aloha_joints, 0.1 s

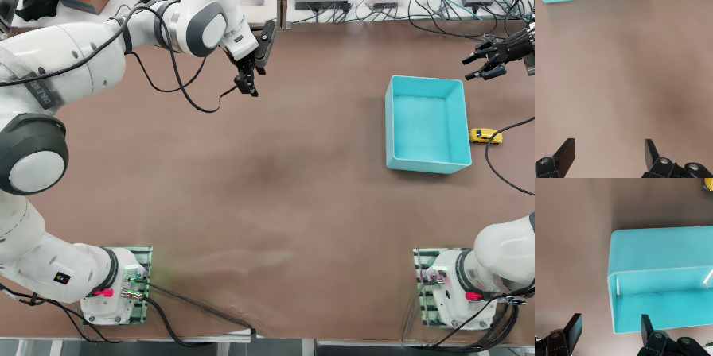R joints -18 35 -5 -90 42 102 58, 631 -603 160, 0 68 -74, -99 10 10, 63. L joints -21 20 -17 -98 -13 123 74, 508 71 265, -8 -30 -95, -97 25 1, 70. Camera -65 20 1048, 34 3 -94, 1 -100 -3
[-0.375, 0.341, -0.290, -1.708, -0.235, 2.148, 1.285, 0.83, -0.316, 0.604, -0.079, -1.576, 0.730, 1.782, 1.012, 0.74]

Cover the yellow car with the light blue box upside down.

[-0.375, 0.341, -0.290, -1.708, -0.235, 2.148, 1.285, 0.82, -0.298, 0.639, -0.066, -1.604, 0.746, 1.847, 0.990, 0.73]
